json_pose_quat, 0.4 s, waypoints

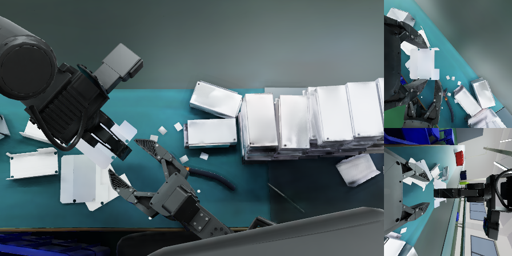R 284 148 65, 69 68 -26, 70 -71 -1, 71. L 323 189 83, 1 0 -100, -71 -71 -1, 98. Camera 148 35 836, 22 -2 -97, -11 -99 0
{"right": {"position": [0.284, 0.148, 0.065], "rotation": [0.235, -0.736, -0.297, -0.561], "gripper": 0.071}, "left": {"position": [0.323, 0.189, 0.083], "rotation": [0.002, -0.923, 0.384, -0.003], "gripper": 0.098}}

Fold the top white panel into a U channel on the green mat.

{"right": {"position": [0.302, 0.169, 0.067], "rotation": [0.234, -0.733, -0.304, -0.561], "gripper": 0.070}, "left": {"position": [0.324, 0.187, 0.084], "rotation": [0.000, -0.924, 0.383, -0.005], "gripper": 0.088}}
